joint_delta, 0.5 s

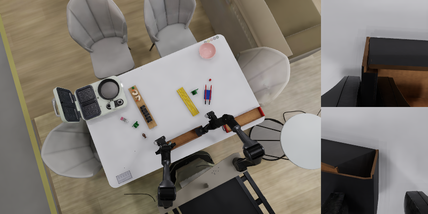R joints 0 102 -62 41 60 -26, 321 -169 60, 1 58 -82, 3 -82 -58, 46. L joints -24 107 -69 -3 55 -24, 309 150 40, 0 -1 -100, 2 -100 1, 8. Camera 401 135 1497, 13 -5 -99, -42 -91 -1

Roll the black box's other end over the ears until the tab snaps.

R586485482481480609501 L500500500500500500492
